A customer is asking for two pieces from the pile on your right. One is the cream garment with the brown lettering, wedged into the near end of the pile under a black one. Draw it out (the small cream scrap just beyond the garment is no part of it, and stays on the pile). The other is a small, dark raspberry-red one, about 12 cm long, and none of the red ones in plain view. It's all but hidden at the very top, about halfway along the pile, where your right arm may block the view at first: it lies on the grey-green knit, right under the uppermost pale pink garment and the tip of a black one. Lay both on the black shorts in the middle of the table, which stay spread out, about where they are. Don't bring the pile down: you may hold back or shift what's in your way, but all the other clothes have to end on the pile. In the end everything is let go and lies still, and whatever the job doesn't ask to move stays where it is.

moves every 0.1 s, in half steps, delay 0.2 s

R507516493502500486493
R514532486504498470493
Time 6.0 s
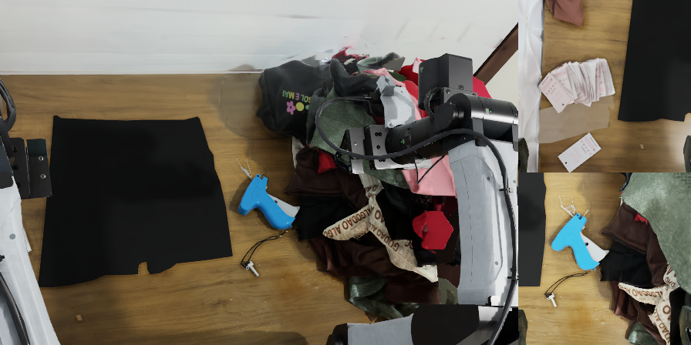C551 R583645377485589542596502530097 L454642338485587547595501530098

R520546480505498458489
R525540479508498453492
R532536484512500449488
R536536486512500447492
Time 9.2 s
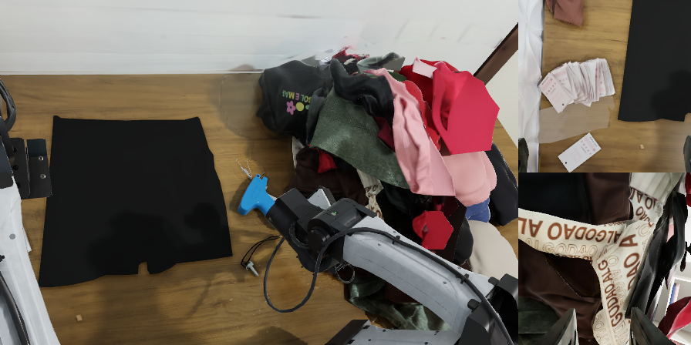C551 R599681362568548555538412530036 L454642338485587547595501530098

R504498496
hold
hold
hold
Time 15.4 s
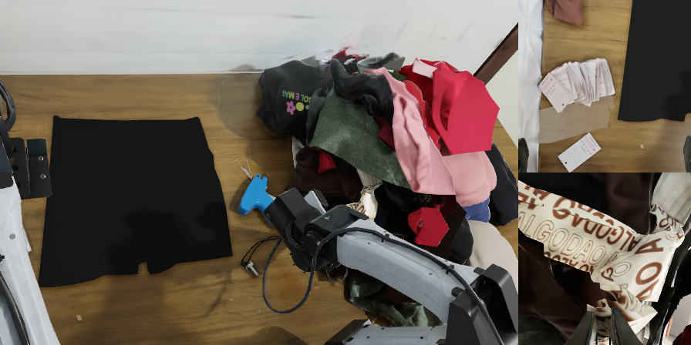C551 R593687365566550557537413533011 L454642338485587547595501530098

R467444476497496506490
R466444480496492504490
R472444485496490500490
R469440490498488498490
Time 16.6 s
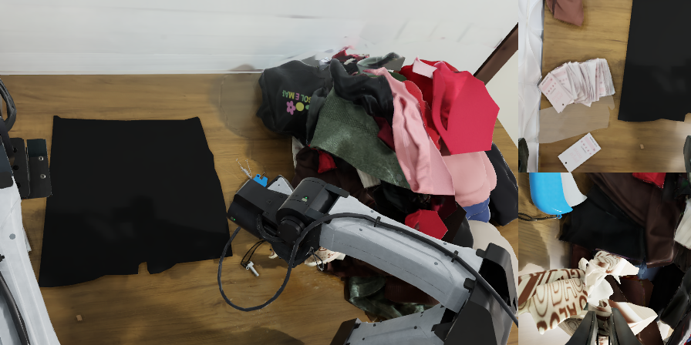C551 R572679359545571555556430545011 L454642338485587547595501530098

R503454508510492485490
R509456509510492483490
R515458508510494483490
R519460508512494481490
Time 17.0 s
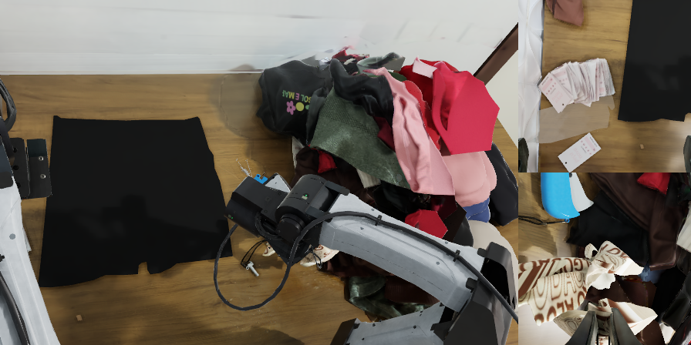C551 R570678359542572555557432546011 L454642338485587547595501530098

R521462509512494481490
R521460511512494481490
R521460511512494481490
R519462512514494482490
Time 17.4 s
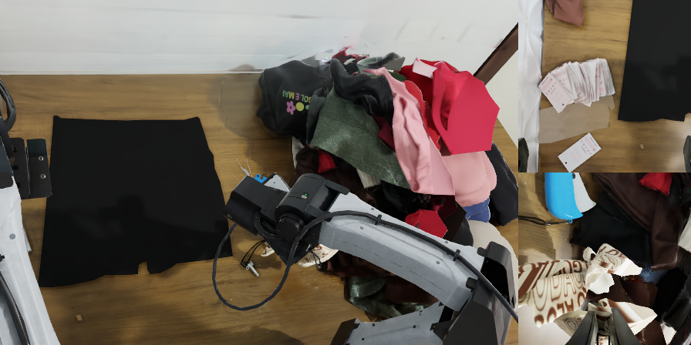C551 R570677358542573554556432547011 L454642338485587547595501530098

R519468512514494484490
R517474512514496486490
R513478512511498489490
R507484511509498493490
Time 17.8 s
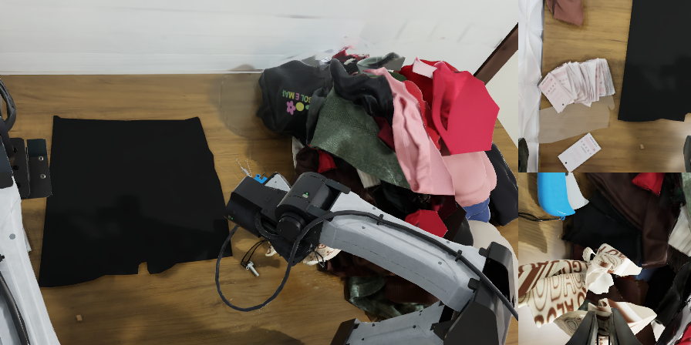C551 R572675359545569557551428546011 L454642338485587547595501530098

R503490508506498497490
R500496504
R500498502
hold
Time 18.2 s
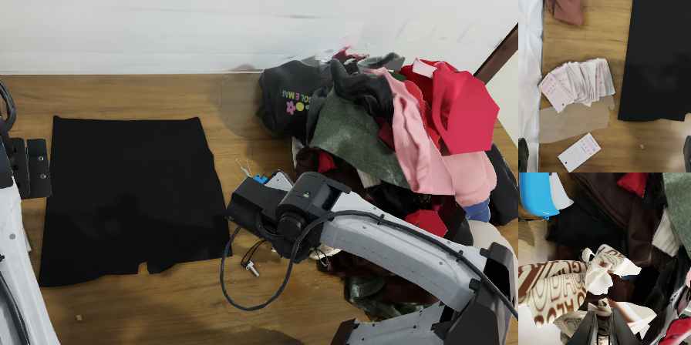C551 R572673360547566559549425545010 L454642338485587547595501530098

hold
R498504500
hold
hold
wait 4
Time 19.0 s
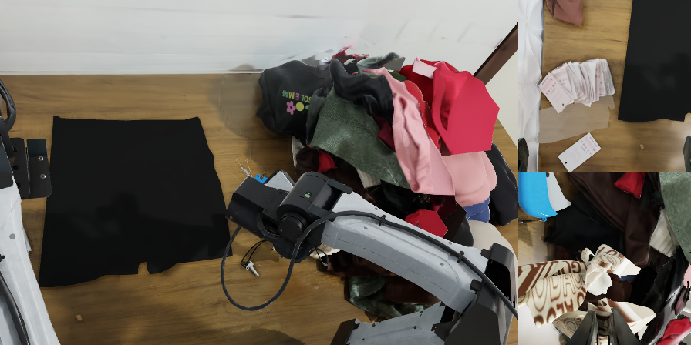C551 R572673360546565560549425544010 L454642338485587547595501530098

hold
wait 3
R473504509497498506490
R445506520495494509490
R445504520495494509490
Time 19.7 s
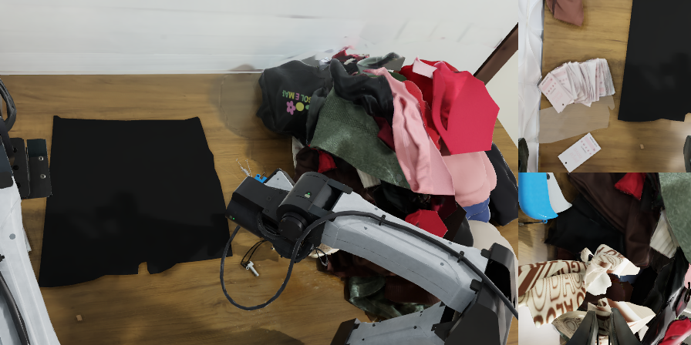C551 R572673360546566560549425544010 L454642338485587547595501530098

R430506526494490513490
R422508527492488515490
R406508531492486517490
R420508527492488515490
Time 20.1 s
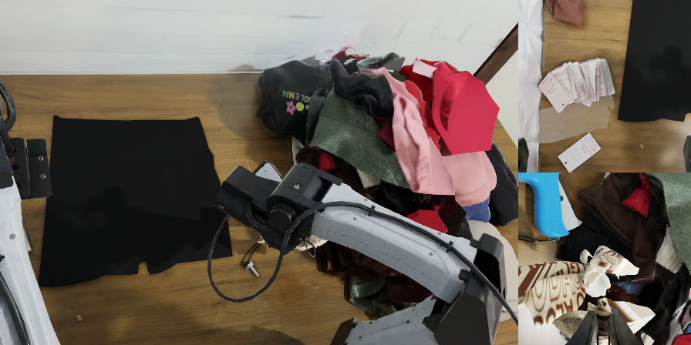C551 R564673364541569560551428547010 L454642338485587547595501530098

R421510525492488515490
R416508526492486515490
R401508533492486519490
R416510526492488515490
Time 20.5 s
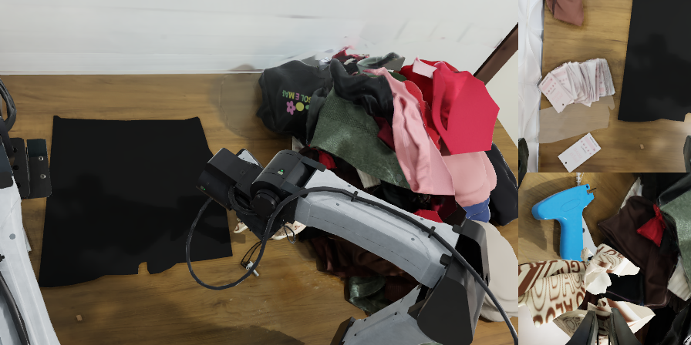C551 R551673369532573560553433552010 L454642338485587547595501530098

R416510526492488517490
R412510526492486517490
R400510532492484519490
R416510526492488517490
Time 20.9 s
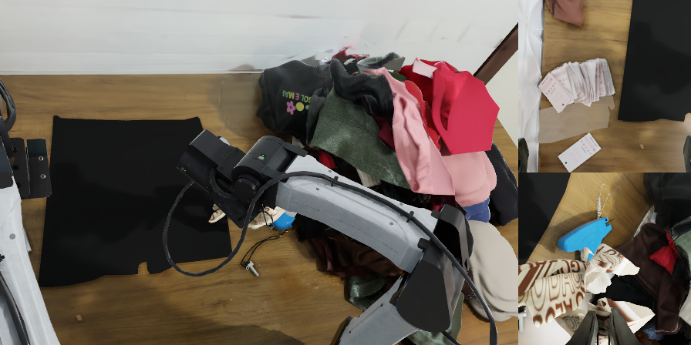C551 R542674372526576560554438557010 L454642338485587547595501530098

R414510528492488517490
R412510530492486519490
R399508534491486521490
R418510529492488517490
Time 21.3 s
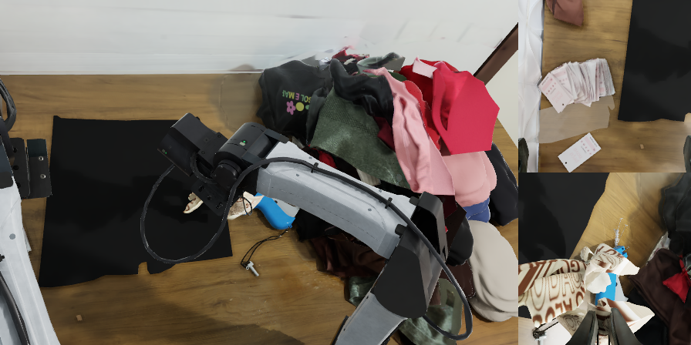C551 R529675377516580558554444562010 L454642338485587547595501530098

R416510528492488517490
R412510530492486519490
R399510536491486521490
R416512530494488519490
